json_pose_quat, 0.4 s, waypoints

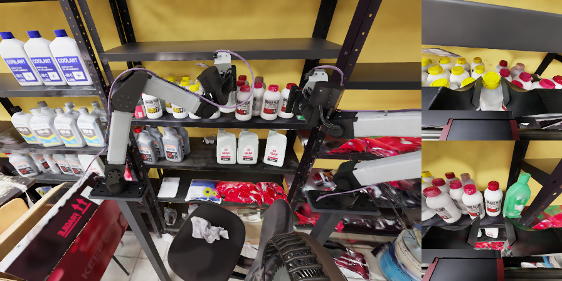R 277 -279 133, 100 -4 2, -4 -100 -1, 62. L 365 6 199, 97 -6 23, -8 -99 8, 47. Camera -416 -8 443, 80 9 -59, 9 -100 -3
{"right": {"position": [0.277, -0.279, 0.133], "rotation": [0.011, 0.698, -0.016, 0.716], "gripper": 0.062}, "left": {"position": [0.365, 0.006, 0.199], "rotation": [0.057, 0.619, 0.005, 0.783], "gripper": 0.047}}

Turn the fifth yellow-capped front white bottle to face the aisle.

{"right": {"gripper": 0.063}, "left": {"position": [0.363, -0.003, 0.198], "rotation": [-0.044, 0.618, 0.079, 0.781], "gripper": 0.028}}
